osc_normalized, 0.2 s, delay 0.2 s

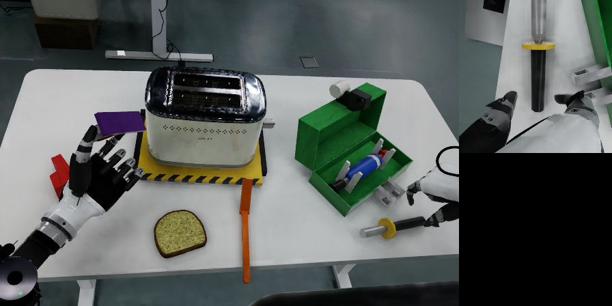R 339 -313 61, -8 10 -99, 97 22 -6, 42, tips 25 125 186, 27 183 204, 3 129 154, -17 138 147, -37 148 142. L 407 274 227, 44 -37 82, 63 -53 -58, 65, tips -34 89 197, -36 185 205, -4 124 152, 14 136 145, 32 148 139. Camera -3 196 690, 62 -16 -77, -11 -99 12

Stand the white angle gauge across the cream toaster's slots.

[0.000, 0.000, 0.000, 0.000, 0.000, 0.000, 0.17, 0.000, 0.000, 0.000, 0.000, 0.000, 0.000, 0.000, 0.000, 0.000, 0.000, 0.000, 0.000, 0.000, 0.000, 0.000, 0.081, -0.065, 0.061, 0.379, -0.193, -0.098, -0.07, 0.000, 0.000, 0.000, 0.000, 0.000, 0.000, 0.000, 0.000, 0.000, 0.000, 0.000, 0.000, 0.000, 0.000, 0.000]
